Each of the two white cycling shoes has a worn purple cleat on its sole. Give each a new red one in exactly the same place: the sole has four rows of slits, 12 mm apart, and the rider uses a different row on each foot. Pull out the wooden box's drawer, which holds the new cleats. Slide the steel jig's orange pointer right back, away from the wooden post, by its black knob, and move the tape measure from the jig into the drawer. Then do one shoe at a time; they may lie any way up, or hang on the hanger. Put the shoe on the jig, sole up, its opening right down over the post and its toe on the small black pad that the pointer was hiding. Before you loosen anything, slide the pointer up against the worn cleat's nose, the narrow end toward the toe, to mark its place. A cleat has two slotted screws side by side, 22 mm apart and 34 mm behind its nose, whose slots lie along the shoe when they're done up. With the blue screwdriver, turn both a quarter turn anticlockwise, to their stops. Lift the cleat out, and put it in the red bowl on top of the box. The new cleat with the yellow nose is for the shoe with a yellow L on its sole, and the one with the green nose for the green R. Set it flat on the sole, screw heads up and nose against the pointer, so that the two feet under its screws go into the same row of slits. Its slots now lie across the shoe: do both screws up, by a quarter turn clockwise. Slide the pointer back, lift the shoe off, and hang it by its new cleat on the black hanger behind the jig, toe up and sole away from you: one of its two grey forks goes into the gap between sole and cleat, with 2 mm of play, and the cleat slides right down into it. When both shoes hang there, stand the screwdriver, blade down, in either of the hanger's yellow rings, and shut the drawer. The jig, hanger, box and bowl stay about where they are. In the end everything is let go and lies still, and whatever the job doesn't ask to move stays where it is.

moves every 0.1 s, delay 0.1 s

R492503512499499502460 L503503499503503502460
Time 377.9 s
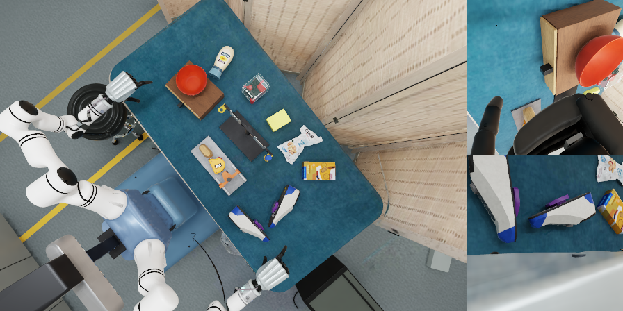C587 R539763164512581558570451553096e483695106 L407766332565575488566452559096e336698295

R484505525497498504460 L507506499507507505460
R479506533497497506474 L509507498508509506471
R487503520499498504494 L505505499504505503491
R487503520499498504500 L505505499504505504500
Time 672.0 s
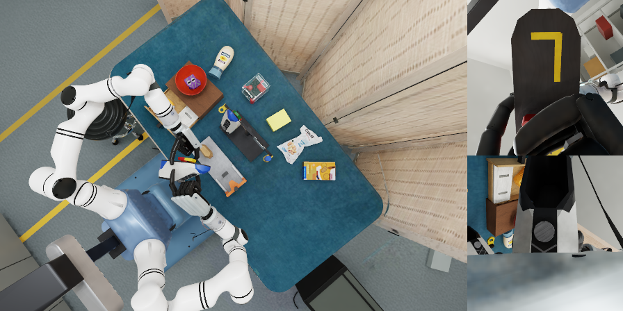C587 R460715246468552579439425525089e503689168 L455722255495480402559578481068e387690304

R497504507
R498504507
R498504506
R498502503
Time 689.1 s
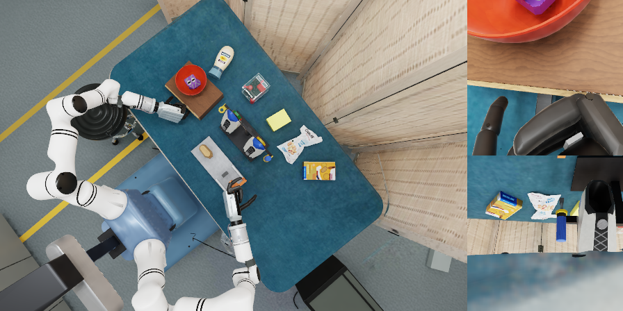C587 R512749231561565544439505579077e503672155 L438801326512587548576523439086e369707304

L501499502
L501499502
L501499502
L501499503
L501499502
L501499502
L501499502
L501499502
L501499502
L501499502
L500499502
L500499502
L493491495
L485482488
L476471488
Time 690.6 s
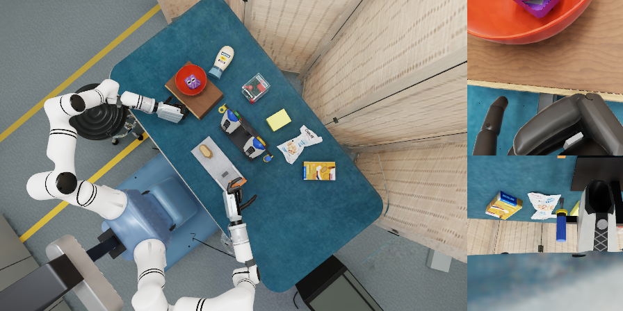C587 R512749231561565544439505579077e503672155 L437798326513586549576523439086e367703304

L473465492
L472460498
L471459497
L471458497
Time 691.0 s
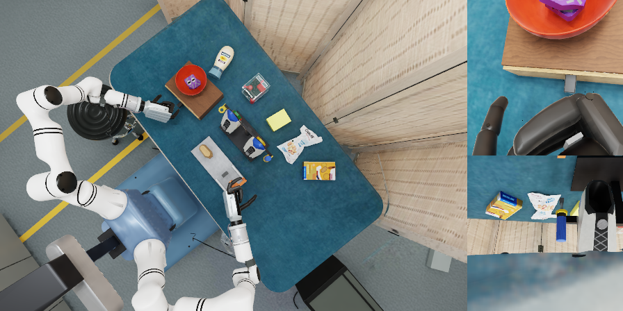C587 R512749231561565544439505579077e503672155 L427783324512586549577523440086e359688305

L471458496
L482476496
L492494496
L497502495
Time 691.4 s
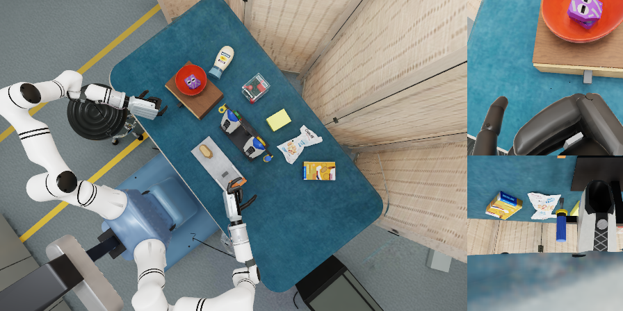C587 R512749231561565544439505579077e503672155 L419770325513586549577523440086e355675303

L497502496
L497502496
L497502496
L498501497
L499501498
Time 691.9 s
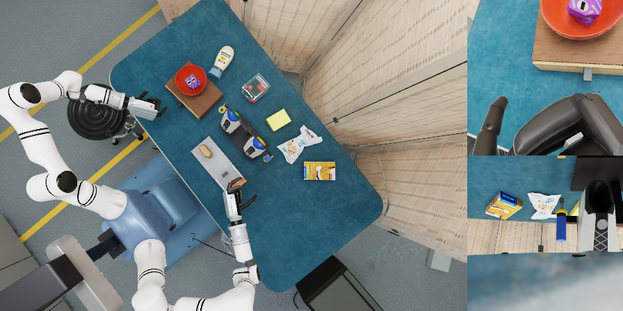C587 R512749231561565544439505579077e503672155 L419770324512587548576523440086e355675303

hold
hold
hold
hold
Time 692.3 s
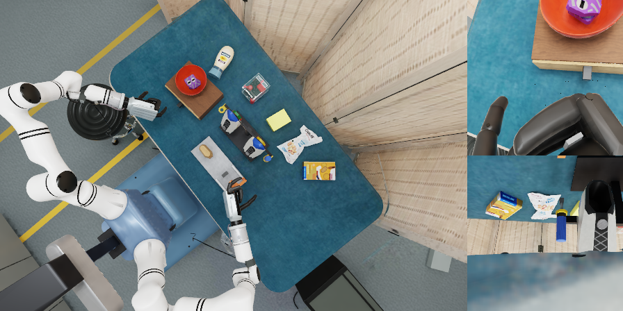C587 R512749231561565544439505579077e503672155 L418771324512587548576523439086e354675303

hold
hold
hold
hold
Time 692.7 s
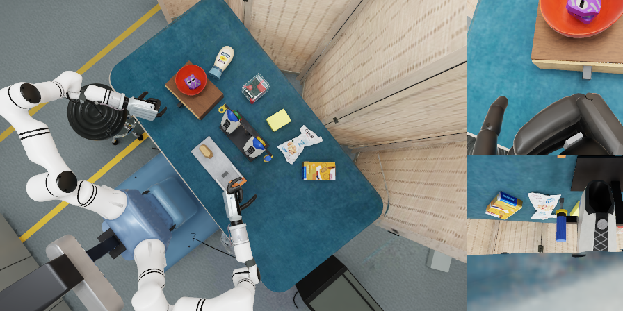C587 R512749231561565544439505579077e503672155 L418771324512587548576523439086e354675303

hold
hold
hold
hold
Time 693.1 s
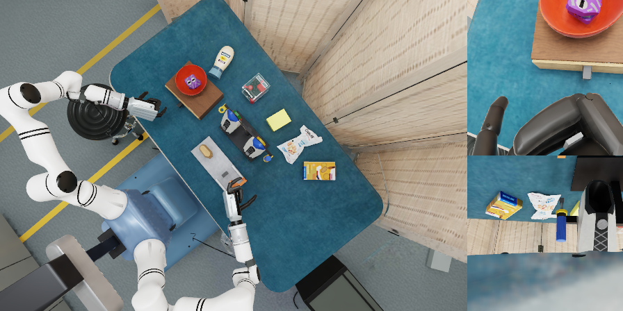C587 R512749231561565544439505579077e503672155 L418771324512587548576523439086e354675303

done
